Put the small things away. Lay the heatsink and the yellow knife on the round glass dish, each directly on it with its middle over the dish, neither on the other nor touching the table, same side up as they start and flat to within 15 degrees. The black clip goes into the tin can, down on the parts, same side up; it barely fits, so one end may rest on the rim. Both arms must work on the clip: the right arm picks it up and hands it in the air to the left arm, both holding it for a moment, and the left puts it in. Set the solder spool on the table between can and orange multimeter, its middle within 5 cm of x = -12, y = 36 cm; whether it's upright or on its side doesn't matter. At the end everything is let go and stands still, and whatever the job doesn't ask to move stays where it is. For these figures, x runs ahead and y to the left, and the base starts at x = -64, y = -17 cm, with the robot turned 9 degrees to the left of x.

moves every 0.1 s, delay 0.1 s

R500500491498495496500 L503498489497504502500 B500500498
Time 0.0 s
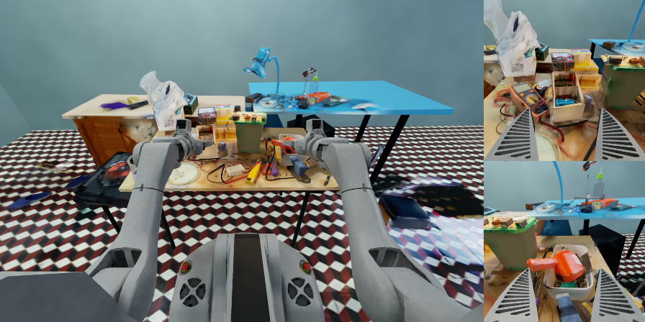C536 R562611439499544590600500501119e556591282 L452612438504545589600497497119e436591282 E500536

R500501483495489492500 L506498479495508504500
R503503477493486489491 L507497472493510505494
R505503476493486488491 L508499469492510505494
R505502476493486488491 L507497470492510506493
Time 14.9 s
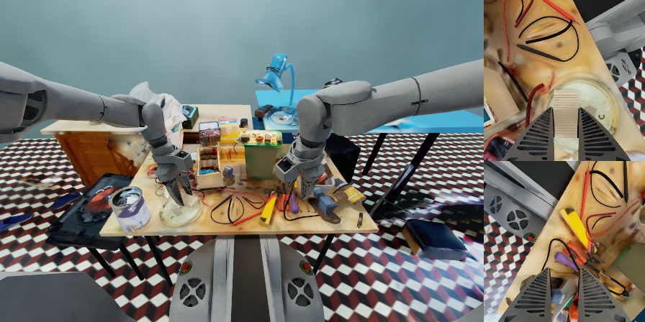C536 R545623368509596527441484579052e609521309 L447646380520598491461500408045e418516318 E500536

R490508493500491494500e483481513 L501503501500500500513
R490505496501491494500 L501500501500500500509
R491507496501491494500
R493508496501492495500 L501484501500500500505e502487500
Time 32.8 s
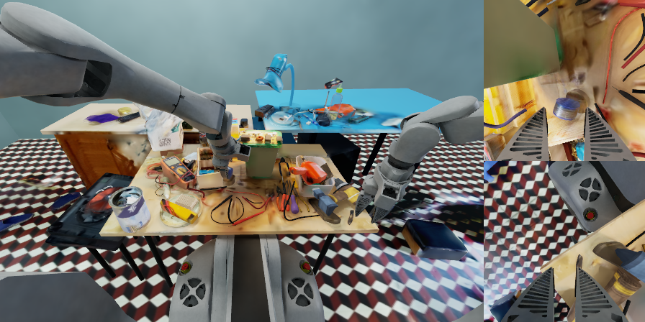C536 R607641358504600508416499554040e628517282 L486635416503586550481550415070e442506323 E500536

L500511504
L500510504
L499509503
L499508502
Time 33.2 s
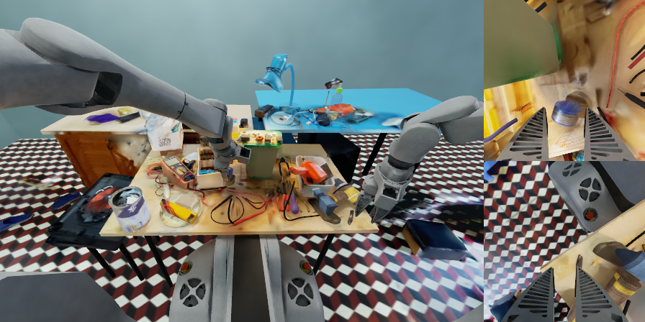C536 R607641358504600508416499554040e628517282 L486638417503586550481550415070e443509324 E500536

L499507502
L499507503
L499507503
L499507501
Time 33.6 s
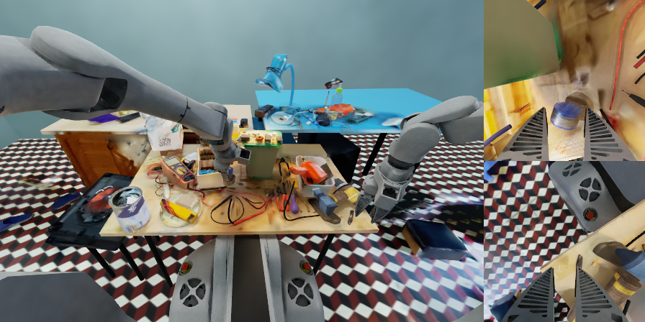C536 R607641358504600508416499554040e628517282 L486640419503586551481550416070e445510324 E500536

L499506498499500500495
L499506496499500500495
L499505496499500500490
L498503496499500501490
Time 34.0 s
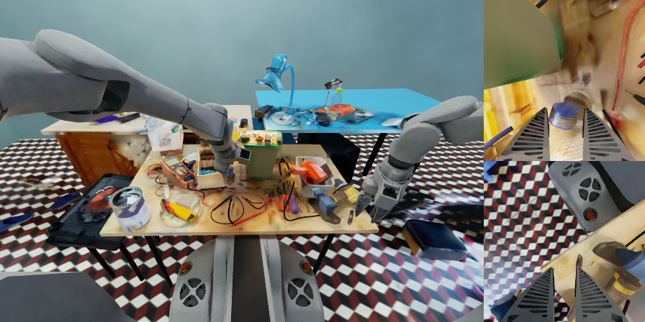C536 R607641358504600508416499554040e628517282 L487640420503586551481550416059e445511325 E500536

L498502497499500501490
L498502498500500500490
L498502498500500500490
L498501498500500500495
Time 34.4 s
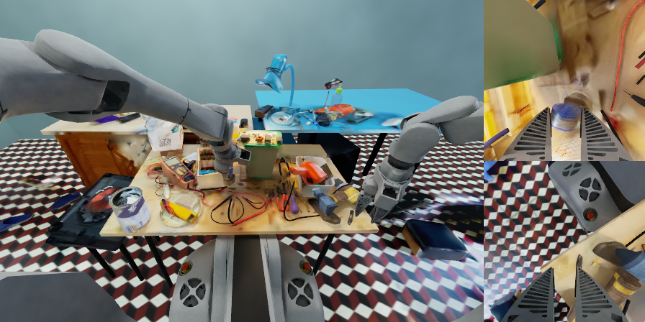C536 R607641358504600508416499554040e628517282 L487640419503586551481550416055e445511325 E500536

L498501499499499500495
L498502499499499500495
L498502499500499500505
L499501499
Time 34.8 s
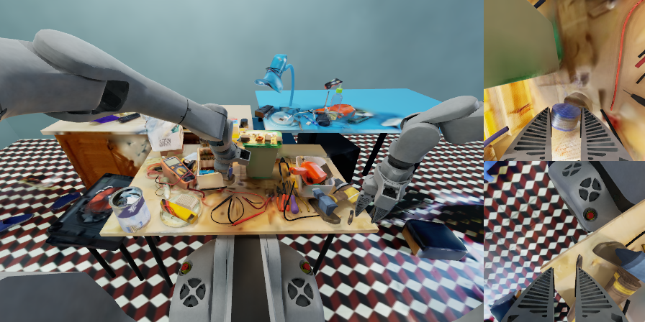C536 R607641358504600508416499554040e628517282 L486640419503586551481550416055e445511325 E500536

L499501499
L499501499
L499501499
L499501499
hold
R498500501 L503489492499500500500
R496500502 L508476485
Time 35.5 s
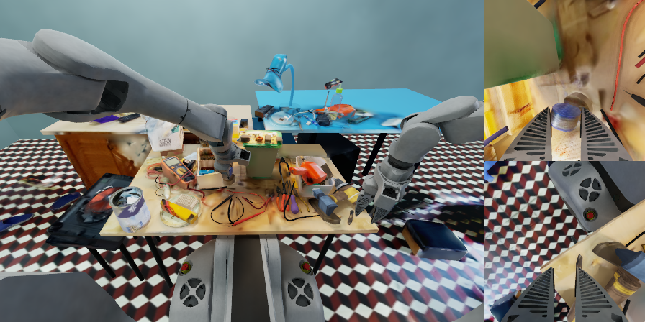C536 R607641358504600508416499554040e628517283 L487640417503587550481550415055e444509324 E500536

R497500501 L507476490
R496501501 L503481485501502500500
R494501502 L500485475501503500500
R493500502 L499485469501503500500
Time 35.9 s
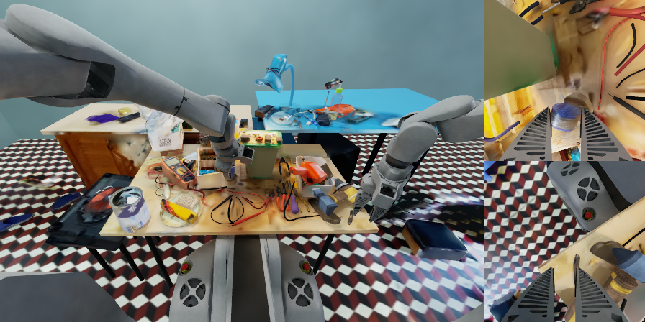C536 R605640360504600508416499554040e628517284 L489633409504587550478549416055e440503323 E500536

R493500502 L498485469501503500500
R492501502 L497486469500503500500
R493501501 L495486469500503500500
R494501501 L488486472501504500500e471490489
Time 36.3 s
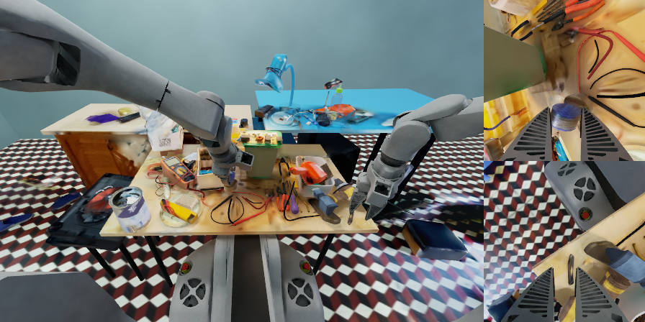C536 R603640361504600509416498554040e627516286 L489629395507587549474549417055e431497319 E500536

R494501501 L481487475501505500500e466490487
R495501501 L471489485501504500500
R496501500 L467489493501504500500
R498500499 L467489503501504499500
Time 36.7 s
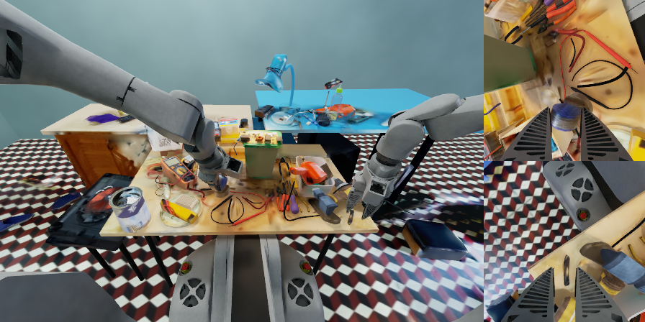C536 R601640362504600509416498554040e626516287 L478626386509587549468549419055e420493314 E500536

R499500499 L468491509501504499500
L467491514501504499500
L466492515501503499500
L466492516501503499500
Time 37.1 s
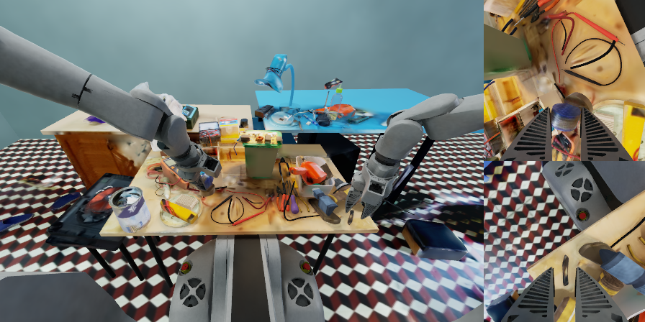C536 R600640362504600509416499554040e626516288 L465625388513587548464549421055e410490307 E500536

L466493515501503500500
L466493515502503500500e478504483
L466493514502503500500e478506483
L464496512500503499500
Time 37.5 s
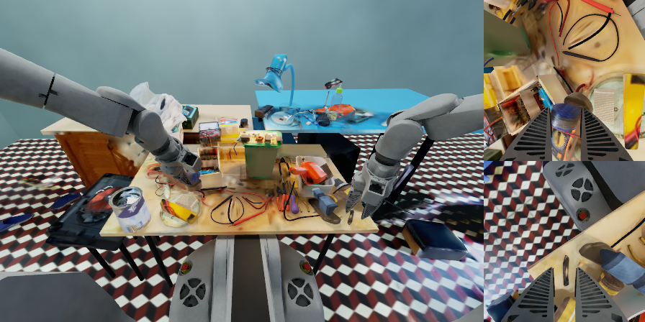C536 R601640362504600508416499554040e626516288 L450624393515587547459549423055e402491300 E500536

L464495513500503499500
L464495514501503500500
L464496513501503500500
L464496513501503500500
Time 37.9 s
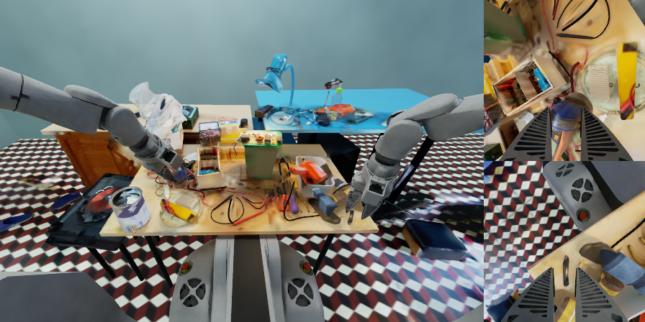C536 R600640362504600508416499554040e626516288 L438624396518587547456549425055e397493297 E500536

L463496513501503500500
L463496512500503500500
L462498511500503500500
L462500509500504501500e495512500
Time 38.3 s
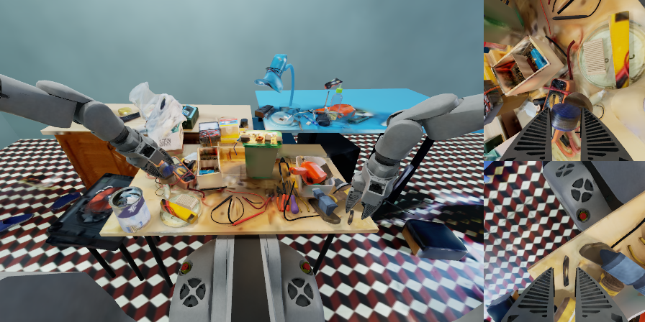C536 R600640362504600508416499554040e626516288 L422622401520586546452550428055e395496296 E500536

L464501509500504501500e497514502
L465512502500503500500
L466521497500503500500
L474526494500503500500
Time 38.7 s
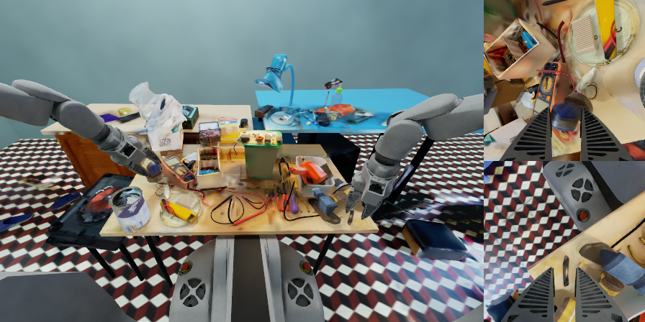C536 R600640362504600508416499554040e626516288 L409627402523586546449550430055e395501298 E500536

L480529493499504501500
L490528495
L495528498
L499521499
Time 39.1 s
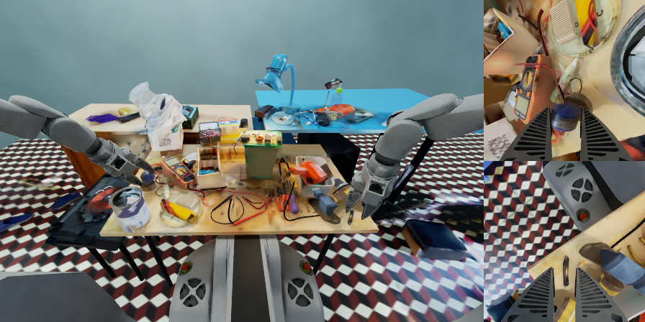C536 R600640362504600508416499554040e626516288 L405637400523587544447549431055e396507301 E500536

L499515499
L500507501501500500519
L500502502501500500519
L499499502500500500513
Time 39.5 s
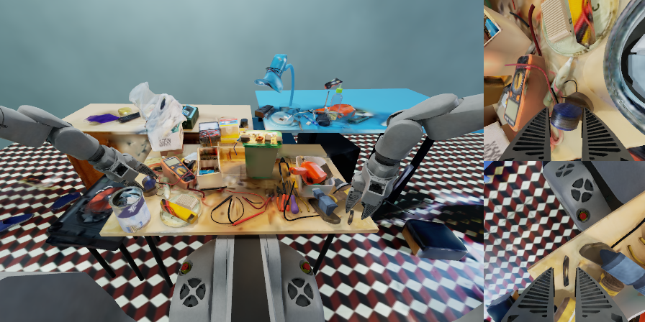C536 R600640362504600508416499554040e626516288 L405640400524586545447550431070e397509302 E500536

L498500501
L498486498
L497471496
L497465500
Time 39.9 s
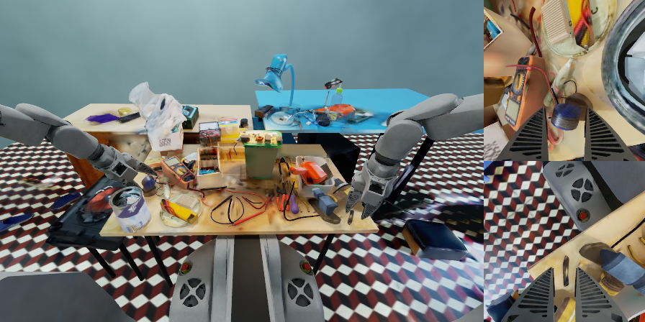C536 R600640362504600508416499554040e626516288 L405636399524587543447549431072e396507300 E500536

L497463501e486485479
L497464499e487486479
L497467499
L498475500
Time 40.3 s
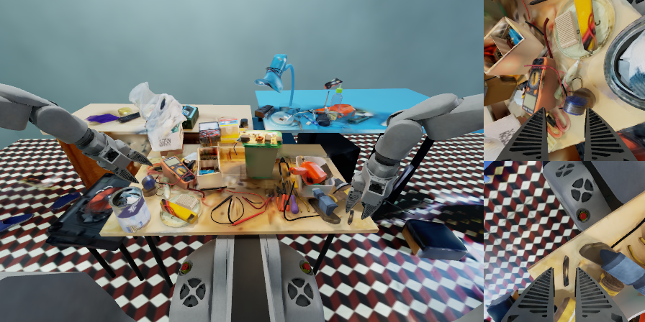C536 R600640362504600508416499554040e626516288 L404623398523587544447549431072e392502293 E500536

L499479501
L499482500
L499484501
L500486501
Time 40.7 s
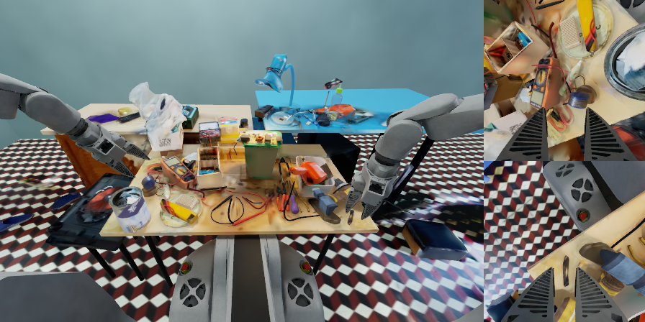C536 R600640362504600508416499554040e626516288 L403616398523587544447549431072e390499290 E500536

L500489500
L500490500
L500491501
L501491501
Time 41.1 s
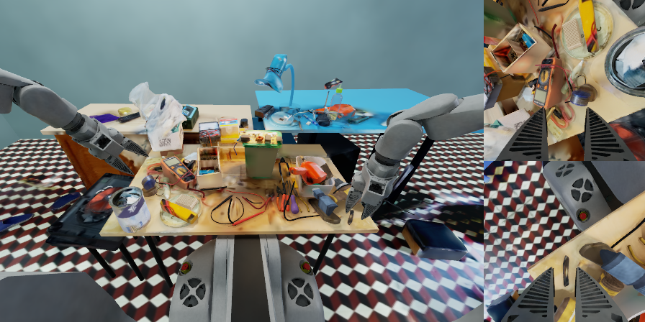C536 R600640362504600508416499554040e626516288 L403613398523587544447549431072e390497289 E500536

L500491500
L500493501
L500496501
L500497501
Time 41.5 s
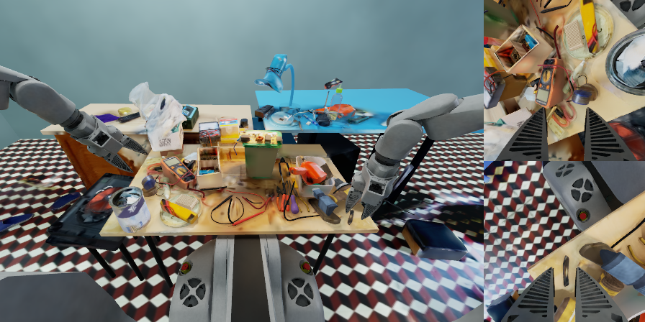C536 R600640362504600508416499554040e626516288 L403611397523587544447549431072e389497288 E500536

L500497501
L500498501
hold
hold
